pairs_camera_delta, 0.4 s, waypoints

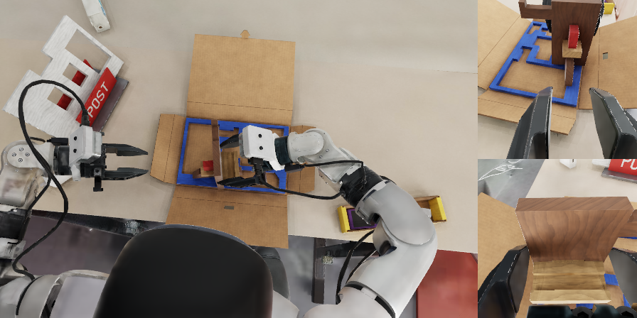R -29 10 627, -90 20 39, -8 -95 29, 64. L -173 6 602, 92 1 39, 11 95 -30, 29. Camera 684, 0 -29 -96

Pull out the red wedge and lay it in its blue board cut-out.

R: position x=+0 y=+0 z=+0 rotation rx=-0.1 ry=-0.1 rz=+0.1 grip=-24 | L: position x=+82 y=+2 z=+4 rotation rx=-0.5 ry=-7.0 rz=+4.3 grip=-1
